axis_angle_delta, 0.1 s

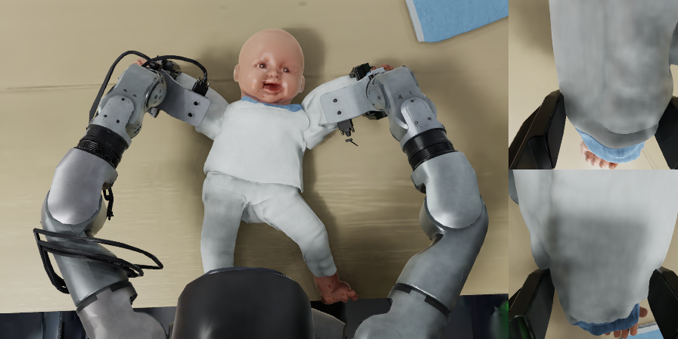R 385 -179 45, 25 8 -96, 91 32 26, 59. L 393 162 47, 28 -4 -96, -84 47 -27, 56. Camera 149 2 861, 12 1 -99, 0 -100 -1

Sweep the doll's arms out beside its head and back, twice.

right position: 0.9 0.0 0.9; rotation: -0.18 -0.96 0.20 2.1; gripper: 1.9
left position: 0.2 -0.2 0.3; rotation: 0.96 -0.06 -0.29 1.1; gripper: 1.6
